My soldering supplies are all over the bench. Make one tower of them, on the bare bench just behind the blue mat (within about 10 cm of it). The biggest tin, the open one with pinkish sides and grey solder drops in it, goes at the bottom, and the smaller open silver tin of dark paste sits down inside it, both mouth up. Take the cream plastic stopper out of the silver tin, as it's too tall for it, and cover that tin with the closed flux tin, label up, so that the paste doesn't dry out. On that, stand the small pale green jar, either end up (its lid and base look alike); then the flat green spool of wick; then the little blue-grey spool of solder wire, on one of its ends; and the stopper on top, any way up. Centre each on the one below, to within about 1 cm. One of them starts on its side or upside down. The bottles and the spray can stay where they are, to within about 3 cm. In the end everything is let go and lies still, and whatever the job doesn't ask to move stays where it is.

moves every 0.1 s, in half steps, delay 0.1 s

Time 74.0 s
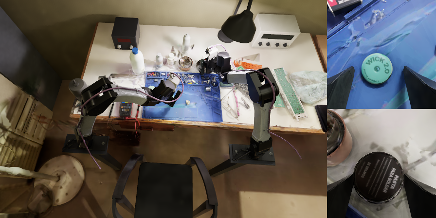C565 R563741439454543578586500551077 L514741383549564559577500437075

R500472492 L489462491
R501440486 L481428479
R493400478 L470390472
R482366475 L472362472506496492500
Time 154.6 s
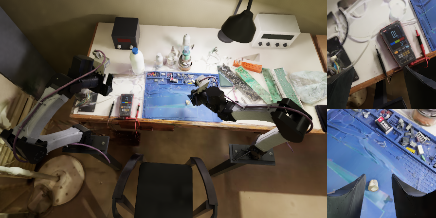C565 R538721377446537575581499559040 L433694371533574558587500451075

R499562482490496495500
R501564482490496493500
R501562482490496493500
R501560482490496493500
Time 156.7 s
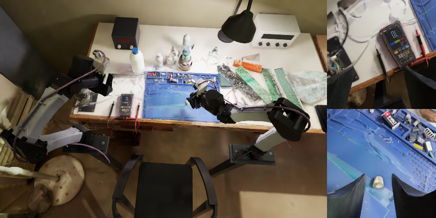C565 R536724374443537573579500561040 L433694371533574558587500451075

R500512498
R500510498
R498530500
R494572504494500494500
R496620504489500491500
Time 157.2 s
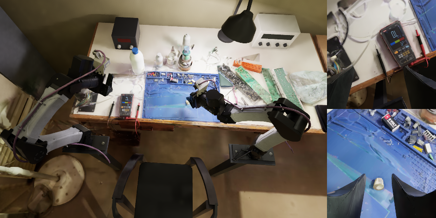C565 R535724375443535574579501561040 L433694371533574558587500451075

R508638498483502485500
R515602491485502487500
R514554493492502494500
R508528498
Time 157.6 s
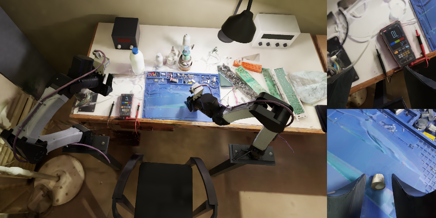C565 R535737376444540573579499561040 L433694371533574558587500451075

R510532495494502496500
R512536493494502494500
R512534493494502494500
R512534493494502494500
R512534493494500494500
R512534493492500494500
R512534493492500494500
R512534493494502494500
R512534495494502496500
R512534495494502494500
R512534495494502494500
R513548489494500494500
R513558483494500494500
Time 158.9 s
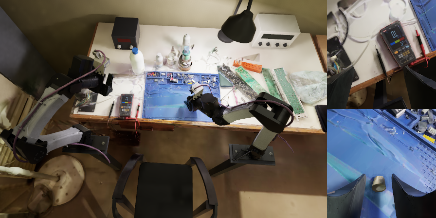C565 R534736376444539573579500561040 L433694371533574558587500451075

R515568479492500494500
R515560481492500492500
R511546483492500494500
R509536487494500494500
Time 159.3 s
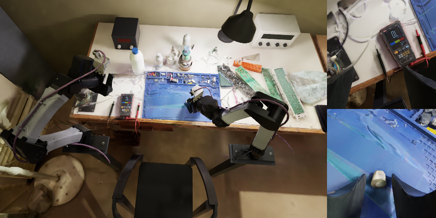C565 R535741375444539573579500561040 L433694371533574558587500451075

R508518496494500496500
R506500502494502496500
R504500504494502496500
R502498506
R500498506
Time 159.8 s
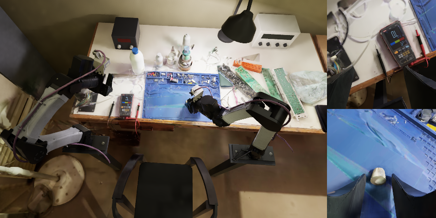C565 R536741374445542572579499561040 L433694371533574558587500451075

R500500506
R500498506
R500500508
R500500508
R500500506
R500500506
R500500506
R500500506
R500500506
R500500506
R496498508
R494500508
